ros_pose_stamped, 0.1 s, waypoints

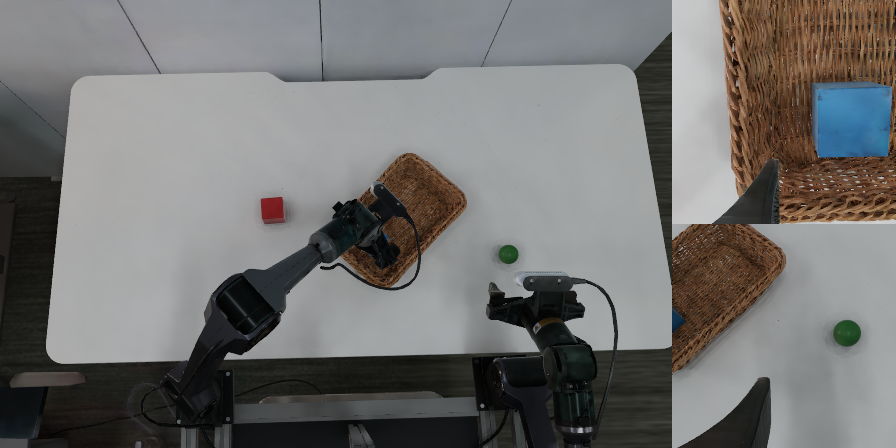R 149 -311 251, 62 1 -78, -4 -100 -4, 99. L 294 -46 119, 11 -13 -98, -76 -65 0, 98. Camera 5 36 1336, 26 -1 -97, -6 -100 0
right_pose: {position: {x: 0.1494, y: -0.3110, z: 0.2514}, orientation: {x: -0.943, y: 0.026, z: -0.331, w: 0.014}}
right_gripper: {position: 0.0990}
left_pose: {position: {x: 0.2945, y: -0.0463, z: 0.1191}, orientation: {x: 0.906, y: -0.414, z: 0.079, w: 0.037}}
left_gripper: {position: 0.0982}

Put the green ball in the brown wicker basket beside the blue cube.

right_pose: {position: {x: 0.2325, y: -0.3426, z: 0.1778}, orientation: {x: -0.992, y: 0.080, z: -0.101, w: 0.001}}
left_pose: {position: {x: 0.2640, y: 0.0731, z: 0.1744}, orientation: {x: 0.942, y: -0.312, z: 0.117, w: 0.032}}
left_gripper: {position: 0.0990}
